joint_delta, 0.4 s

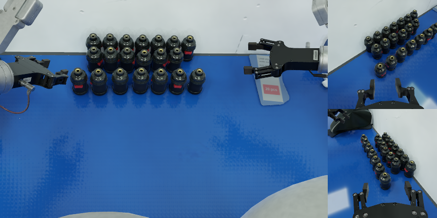R joints 25 33 -27 -75 24 9 58, 508 -91 162, 32 89 -34, 94 -34 -2, 70. L joints -41 82 67 -96 -67 10 -20, 473 337 161, 64 -45 -62, -57 -82 0, 40. Camera 5 209 718, 55 -13 -83, -8 -99 11

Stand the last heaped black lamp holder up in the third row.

done
